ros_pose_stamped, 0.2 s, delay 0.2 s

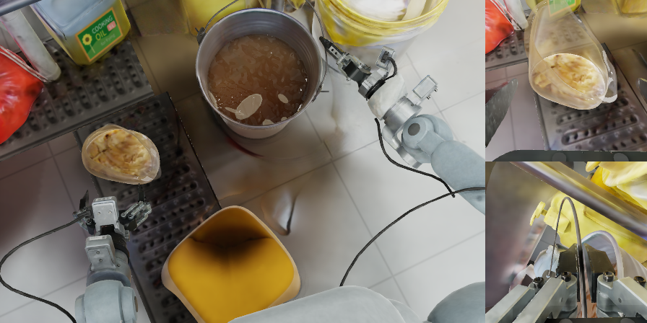R 608 -285 282, 90 43 -6, 18 -49 -86, 8. L 433 214 245, 83 -11 -55, -14 -99 -1, 101. Camera 107 37 1437, 25 -7 -97, -28 -96 0
right_pose: {position: {x: 0.6081, y: -0.2848, z: 0.2817}, orientation: {x: -0.697, y: 0.210, z: -0.508, w: 0.461}}
right_gripper: {position: 0.0078}
left_pose: {position: {x: 0.4327, y: 0.2136, z: 0.2449}, orientation: {x: 0.878, y: -0.065, z: 0.473, w: 0.028}}
left_gripper: {position: 0.1014}

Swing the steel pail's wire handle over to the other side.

right_pose: {position: {x: 0.6074, y: -0.2917, z: 0.2550}, orientation: {x: -0.661, y: 0.321, z: -0.431, w: 0.524}}
right_gripper: {position: 0.0064}
